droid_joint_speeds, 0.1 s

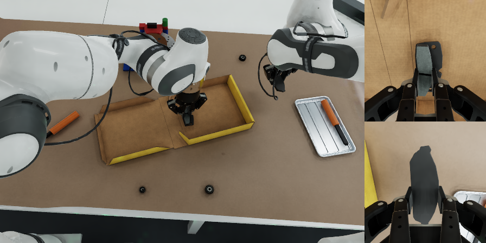R joints -6 10 15 -117 -10 128 -3, 583 -331 114, 4 -8 -100, 32 -94 9, 38. L joints -31 24 -16 -106 7 128 -65, 465 -17 43, -5 -1 -100, 32 -95 -1, 21. Camera -9 7 837, 49 -1 -87, 4 -100 4

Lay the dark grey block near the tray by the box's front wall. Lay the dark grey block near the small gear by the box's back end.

[0.00, 0.00, 0.00, 0.00, 0.00, 0.00, 0.00, 1.00, 0.00, 0.00, -0.01, -0.01, 0.01, 0.01, 0.04, 1.00]
